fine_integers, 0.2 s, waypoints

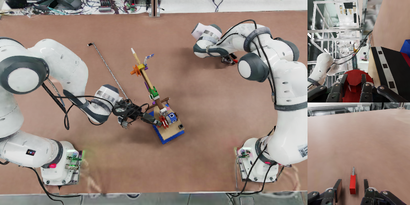R 572 -506 16, -31 -81 -51, -94 35 1, 40. L 127 -5 140, -45 -89 -6, 7 3 -100, 25. Camera -85 18 1042, 34 0 -94, -1 -100 -1
57234,-50582,1604,12470,-17955,7061,4003,12698,-534,13981,-5322,-20317,19323,2518

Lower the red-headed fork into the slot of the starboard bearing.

57237,-50589,1608,12459,-17935,7067,0,12712,-530,13977,-5313,-20321,19324,21
